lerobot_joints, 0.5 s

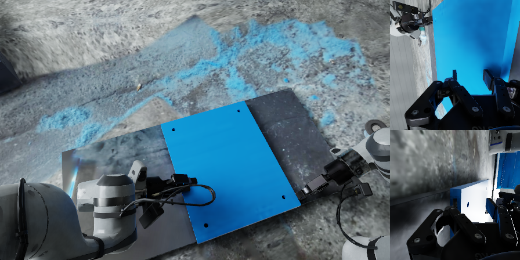R joints -112 48 69 -169 2 141 -35, 243 -273 68, -10 88 -46, 1 46 89, 56. L joints 21 26 -40 -138 -82 135 65, 405 52 80, -8 -88 -46, 3 46 -89, 51. Camera 161 131 876, 47 -18 -86, -36 -93 0
{"right_j1.pos": -112.3, "right_j2.pos": 47.8, "right_j3.pos": 69.4, "right_j4.pos": -168.9, "right_j5.pos": 1.9, "right_j6.pos": 141.2, "right_j7.pos": -34.8, "right_grip.pos": 64, "left_j1.pos": 21.3, "left_j2.pos": 26.5, "left_j3.pos": -40.3, "left_j4.pos": -138.1, "left_j5.pos": -82.4, "left_j6.pos": 134.8, "left_j7.pos": 65.0, "left_grip.pos": 59}

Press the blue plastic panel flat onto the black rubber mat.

{"right_j1.pos": -126.4, "right_j2.pos": 45.5, "right_j3.pos": 81.6, "right_j4.pos": -169.7, "right_j5.pos": 2.8, "right_j6.pos": 132.4, "right_j7.pos": -32.2, "right_grip.pos": 99, "left_j1.pos": 24.1, "left_j2.pos": 16.8, "left_j3.pos": -41.4, "left_j4.pos": -141.4, "left_j5.pos": -80.8, "left_j6.pos": 129.5, "left_j7.pos": 59.3, "left_grip.pos": 100}
